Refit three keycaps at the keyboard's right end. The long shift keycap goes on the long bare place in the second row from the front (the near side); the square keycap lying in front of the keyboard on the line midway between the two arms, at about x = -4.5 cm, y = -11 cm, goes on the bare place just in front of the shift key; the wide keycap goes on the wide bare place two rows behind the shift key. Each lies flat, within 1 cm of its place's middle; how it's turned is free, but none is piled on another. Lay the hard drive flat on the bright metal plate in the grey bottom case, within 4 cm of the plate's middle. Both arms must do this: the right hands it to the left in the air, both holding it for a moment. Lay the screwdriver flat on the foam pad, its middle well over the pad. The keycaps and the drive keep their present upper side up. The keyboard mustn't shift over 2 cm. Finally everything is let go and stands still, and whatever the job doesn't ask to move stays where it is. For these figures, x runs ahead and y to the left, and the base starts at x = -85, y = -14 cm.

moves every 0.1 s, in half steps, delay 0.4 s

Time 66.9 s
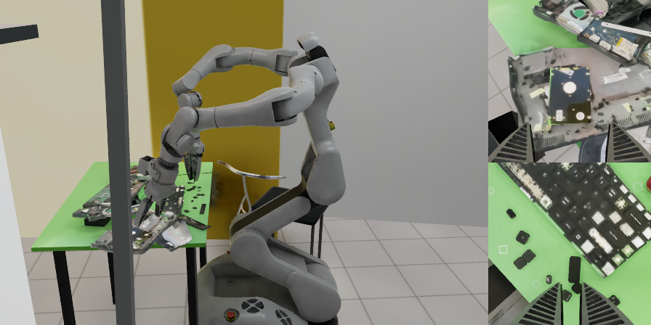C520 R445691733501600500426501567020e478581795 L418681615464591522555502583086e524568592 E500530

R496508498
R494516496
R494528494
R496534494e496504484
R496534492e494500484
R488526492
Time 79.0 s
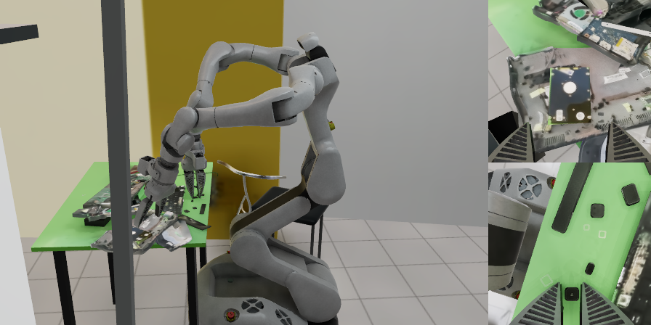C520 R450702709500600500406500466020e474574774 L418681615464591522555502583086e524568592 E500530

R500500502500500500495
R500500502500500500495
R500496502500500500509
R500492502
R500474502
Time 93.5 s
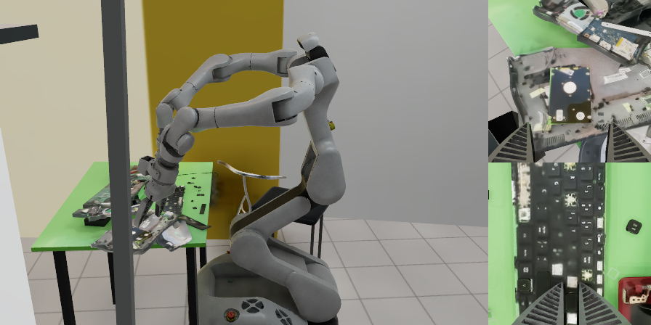C520 R420701728500600500400500493014e476589781 L418681615464591522555502583087e524567592 E500530

hold
hold
hold
hold
hold
R500486500
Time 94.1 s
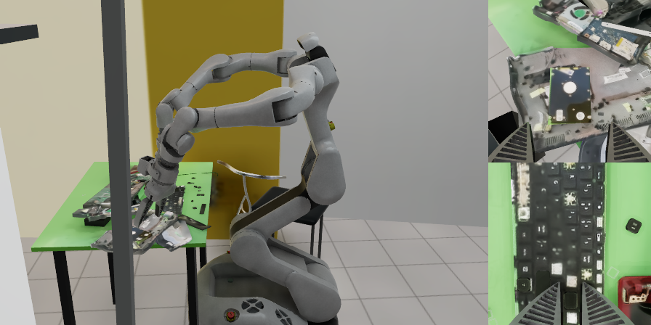C520 R419701728500600500400500494021e476588782 L418681615464591522555502583087e524567592 E500530

R502470500
R496438514
R495414526
R493428526
R493450524
R500476514
R500492508
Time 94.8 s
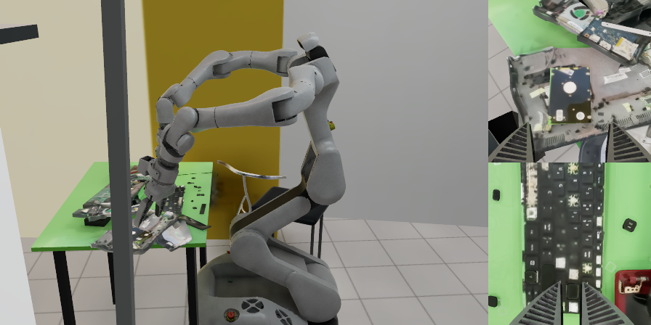C520 R420691730500600500400500493021e476584784 L418681615464591522555502583087e524567592 E500530

R504500504
R504500504
R502500504
R502500504
R502500506
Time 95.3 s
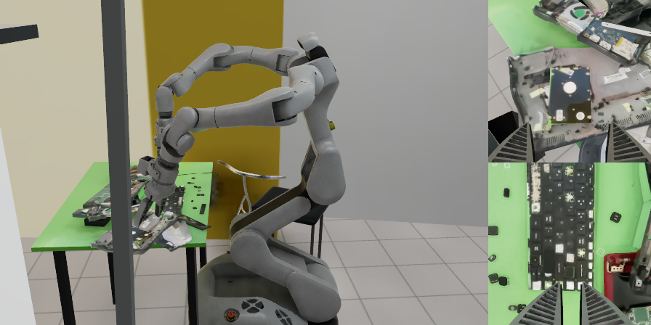C520 R419685732499600500400499493021e476578788 L418681615464591522555502583087e524568592 E500530

hold
hold
hold
hold
hold
hold
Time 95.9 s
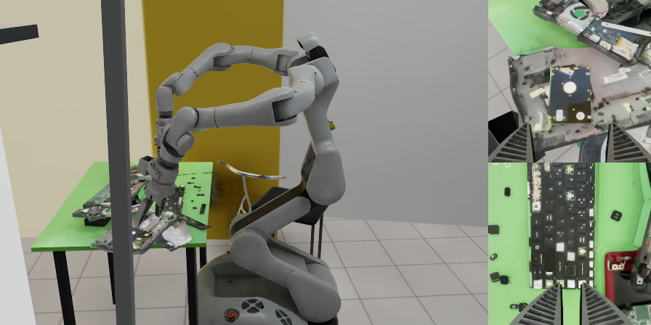C520 R419685733500600500400500493021e476578788 L418681615464591522555502583087e524568592 E500530

hold
hold
hold
hold
hold
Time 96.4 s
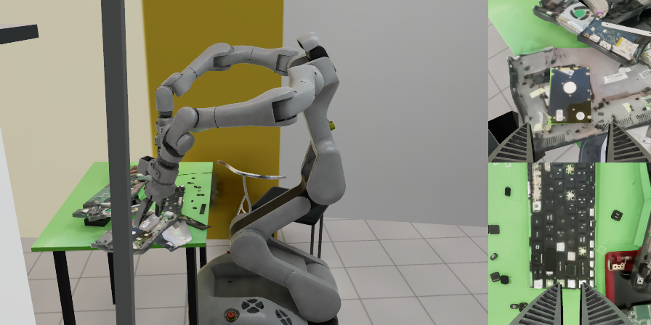C520 R419685733500600500400500493021e476578788 L418681615464591522555502583087e524568592 E500530

hold
hold
hold
hold
hold
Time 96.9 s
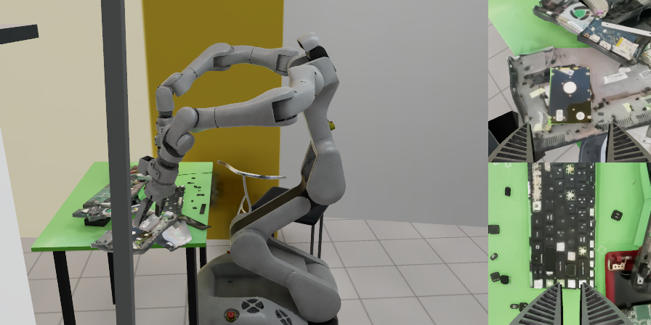C520 R419685733500600500400500493021e476578788 L418681615464591522555502583087e524568592 E500530

done
